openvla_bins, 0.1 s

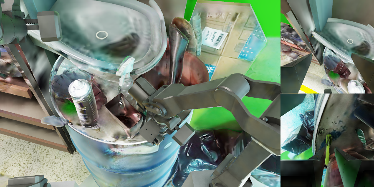R 84 83 773, 15 21 97, -71 -66 25, 19. L -271 -155 574, -9 -26 96, 99 -8 8, 86. Camera 717, 2 -57 -82

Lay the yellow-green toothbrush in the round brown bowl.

129 132 135 127 129 129 62 128 128 128 128 128 128 255
